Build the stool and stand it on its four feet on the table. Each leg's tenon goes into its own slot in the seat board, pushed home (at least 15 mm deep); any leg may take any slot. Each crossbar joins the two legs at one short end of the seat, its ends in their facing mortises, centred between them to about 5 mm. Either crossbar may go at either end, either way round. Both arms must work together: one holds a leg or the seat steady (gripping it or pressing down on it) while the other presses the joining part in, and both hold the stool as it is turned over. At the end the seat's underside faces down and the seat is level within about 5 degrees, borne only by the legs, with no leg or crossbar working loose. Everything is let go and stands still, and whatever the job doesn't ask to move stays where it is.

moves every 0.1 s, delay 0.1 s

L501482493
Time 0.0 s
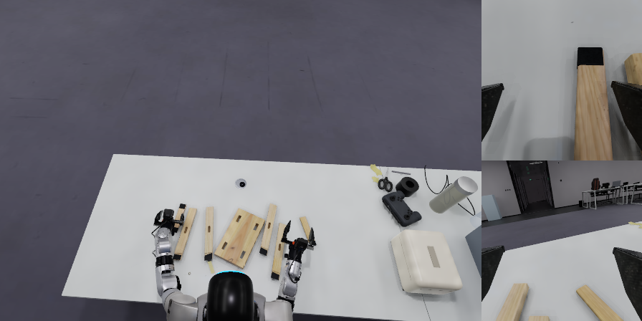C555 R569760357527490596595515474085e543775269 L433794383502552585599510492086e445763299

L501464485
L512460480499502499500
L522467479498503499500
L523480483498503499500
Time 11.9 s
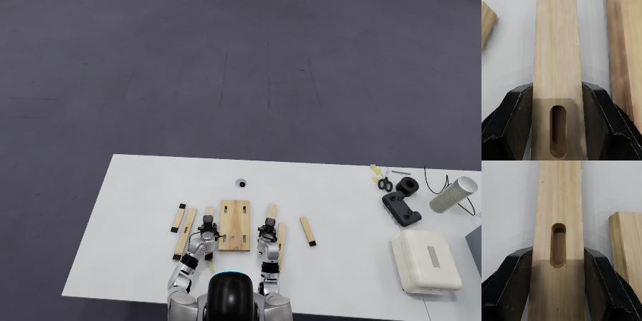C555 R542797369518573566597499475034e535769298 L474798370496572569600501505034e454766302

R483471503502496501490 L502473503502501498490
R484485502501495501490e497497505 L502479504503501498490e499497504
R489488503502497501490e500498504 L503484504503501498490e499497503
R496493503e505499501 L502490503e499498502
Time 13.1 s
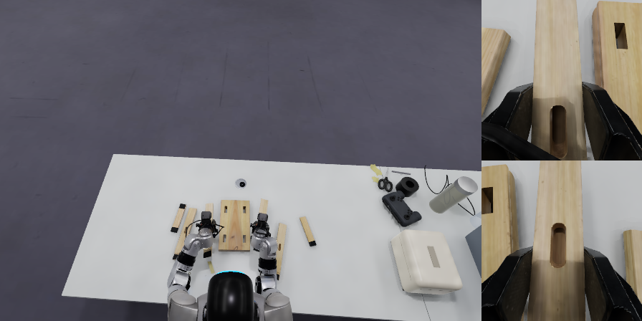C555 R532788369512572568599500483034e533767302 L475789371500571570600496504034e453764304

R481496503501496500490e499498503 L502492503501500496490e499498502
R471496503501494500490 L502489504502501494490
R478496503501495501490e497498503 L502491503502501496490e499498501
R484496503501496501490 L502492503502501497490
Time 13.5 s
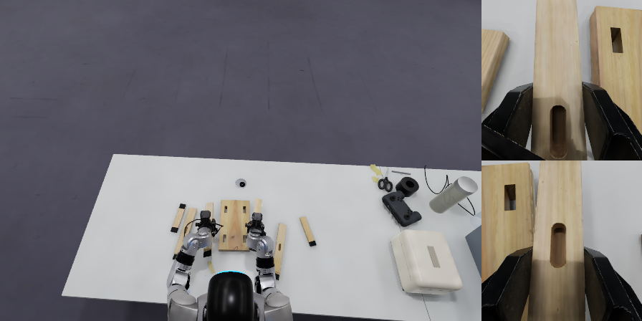C555 R524788370507572569599500489034e533766303 L475788372504571570600492503034e453764304

R492496502e503499502 L502493502e500499501
R481497503501496500490 L504491504502501494490
R482498503501496501490e500498503 L504491503502501494490e498498501
R471499503501494501490 L504489505503502491490
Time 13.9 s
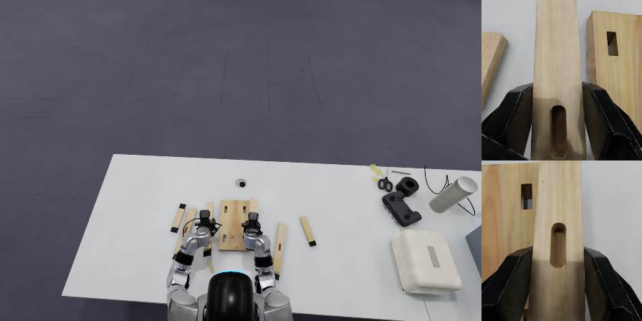C555 R520788370505572569600500493034e532766303 L475787372507570571599488503034e452764304

R480498502501496501490e499497503 L503491504502501494490e497498501
R480498502501496500490 L503491504502501494490
R481503502501496501490 L504489504502502490490
R480509503501496501490 L505485506503502486490
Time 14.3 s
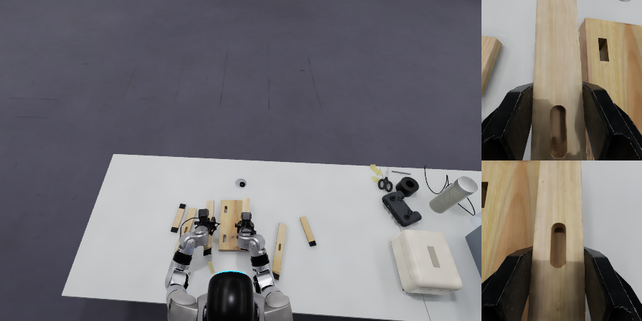C555 R514789370502572569600500497034e531765304 L476785373512569571598482501034e451763304

R485515502501497501490 L504484507503502483490
R493518502 L505484507503502483490
R498512502501500500516 L504485507503502483490
R500505501501500500516 L504485507503502483490
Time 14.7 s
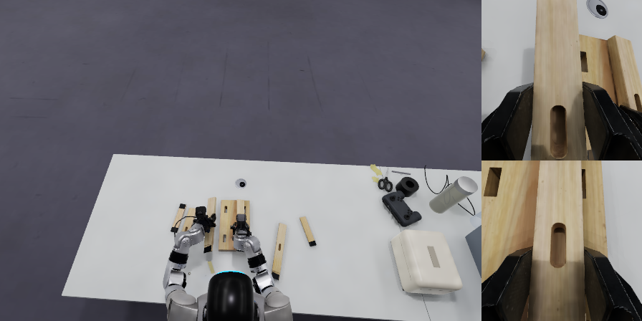C555 R509794371499571570600501501035e531766303 L478780375528563573593463497034e449762304

R501503499499500500514 L503484507503502483490
L503485506503502482490
L504484506503502482490
L503484506503502482490
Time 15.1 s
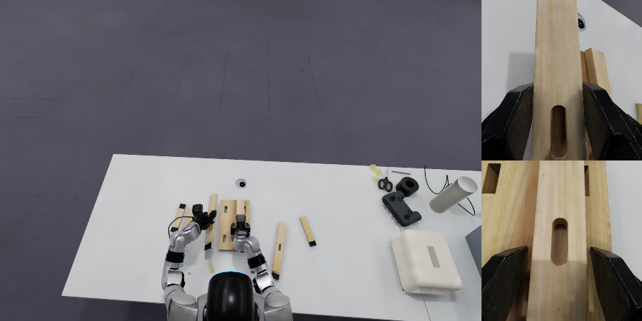C555 R509795371498572570600501501049e532766303 L479776377541554574583445494034e448762304

Re502500501 L502488504502501488490e498498501
R501486495 L501488505502501489490
R500486495e502500500 L501490504502501493490e500499501
R498488497e503500501 L500492503502501495490e500499501
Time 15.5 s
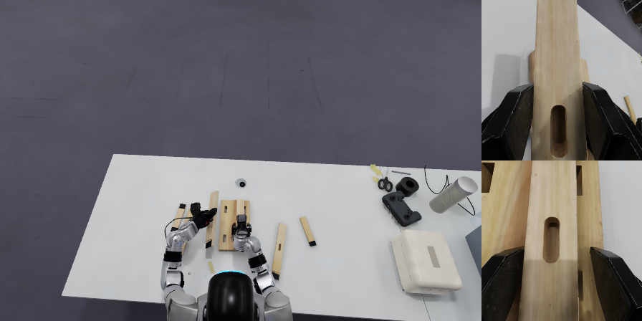C555 R510793370500572569600500501049e532766303 L480775378548548573577436492034e448762304

R498482493501499503500 L502489504503501493490
R498478492501499503500 L503489504502501493490
R498476494502498510500 L503487505503501489490
R502482496502498515500 L504483506504502485490
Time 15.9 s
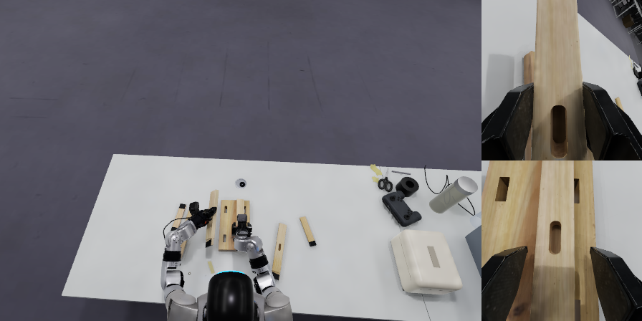C555 R510786368497571570600503502049e533766303 L480773379552544574572431491034e448762304

R503484498503497521500 L505480506504503482490
R505485499504497524500 L504481507503503482490
R504486500504497525505 L505479507504503482490
R503485501504497525505 L504480507504502482490
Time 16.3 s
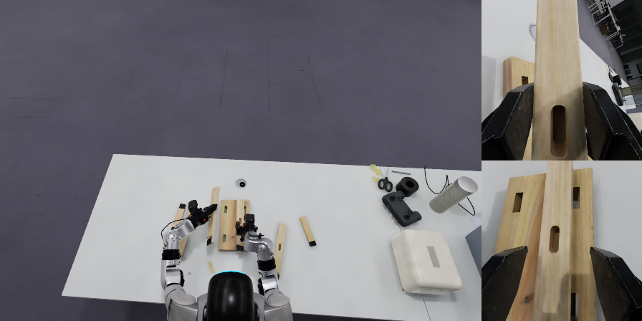C555 R513783367481567572597524504050e536768301 L481769380560532573558420487034e448761305

R503485501504497526500 L504480507504502482490
R504485501504497526500 L504479507504503482490
R505484501504497526500 L504479507504503482490
R505483501504497526500 L504479506504503482490
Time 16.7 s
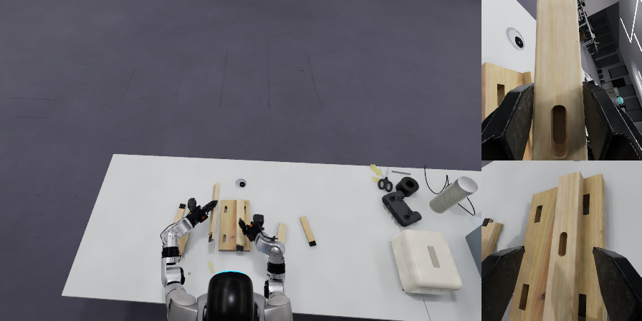C555 R514779367460556573586550509054e542769298 L483765382567518572542411484034e448760306

R506485501503497525505 L503479506504502482490
R506486501503498525505 L504479506504502482490
R503485501503498526500 L504478506504503482490
R502484502504498526500 L503479506504503482490
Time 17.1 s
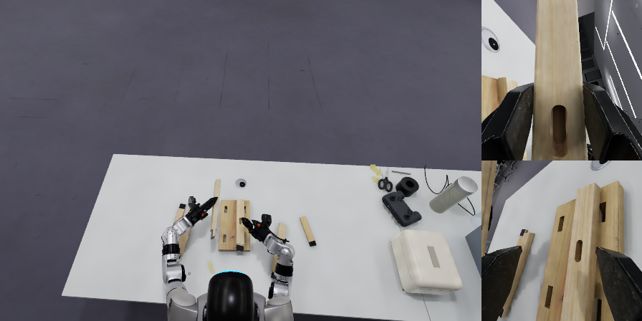C555 R516774368443537573566574514058e546770296 L484760384571501570521404480034e450758309

R500483503504498526500 L503480506504502482490
R498483504503498525500 L503482506504502482490
R494481505503498525500 L515486506503502488490
R491480505503497526500 L526492506501501495490
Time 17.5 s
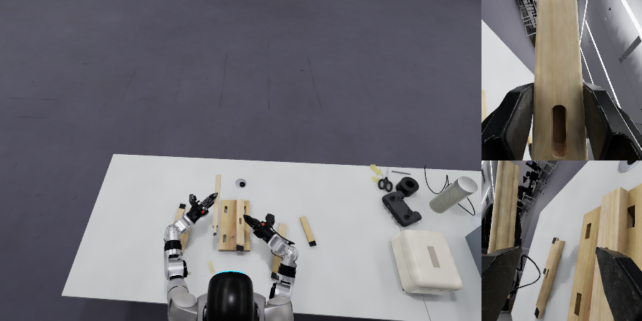C555 R515769368434520572545587518058e546770295 L485756386571486569504403477034e451756311

R490479506504498524500 L532494505
R491481505503498521500 L528491505
R492483504503498518500 L522491505503500500490
R496488503502499512500 L514490503503500500490
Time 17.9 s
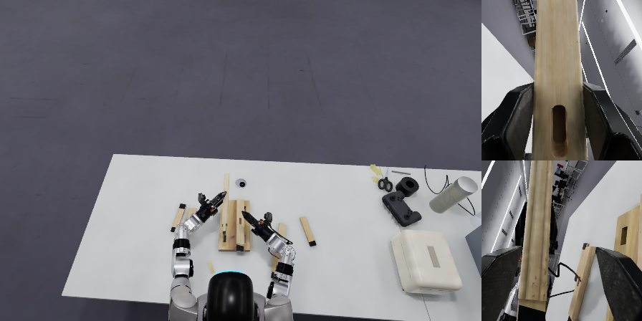C555 R511763370429498570519596522058e544770296 L496756388571485568501402478034e457757313

R497490503502500510500 L512491503
R496490503502500509500 L512493502
R496489503502499510500 L513492502
R497491502501499509500 L512493502
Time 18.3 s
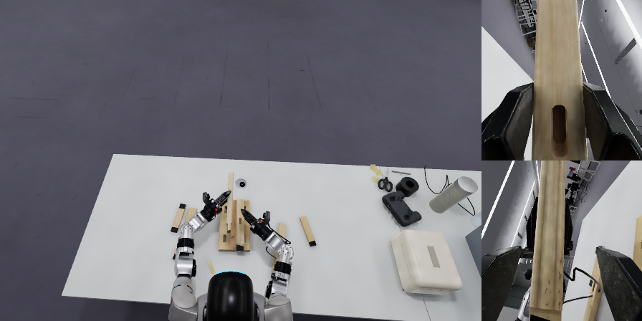C555 R510761371429491570510597524058e543770297 L499756388571485569501403477034e459757313

R497491502501499508500 L511493502
R497491502502500508500 L511493502
R497491502502500508500 L510493502
R498493501501500506500 L509492502
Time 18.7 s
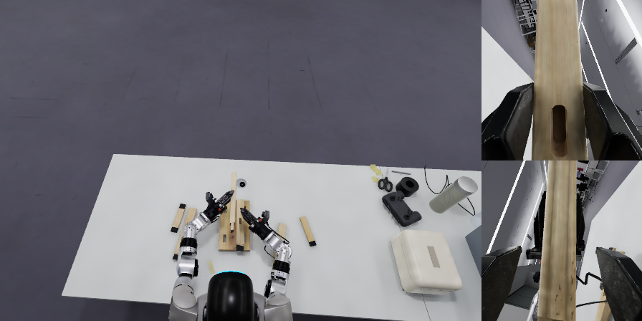C555 R509760371429486569504597524058e542769298 L502756389571485569501403477034e461757314

R499495501501500504500 L506492501
R500495501 L504493501
R500495501 L503493500
R500496500 L503493500
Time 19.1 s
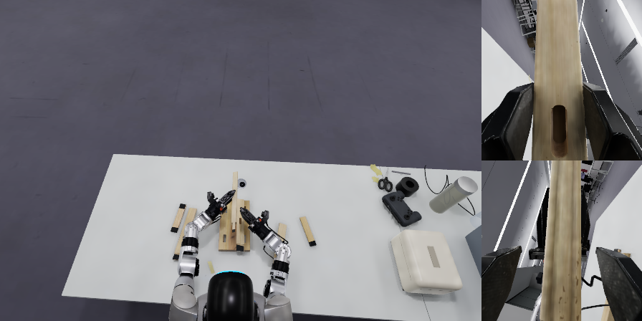C555 R509759372430483569501597525058e541770298 L503756389571485569501403477034e462756314

R500496500 L504492500
R500496500 L503493500
R500497500 L502494500
L500496500
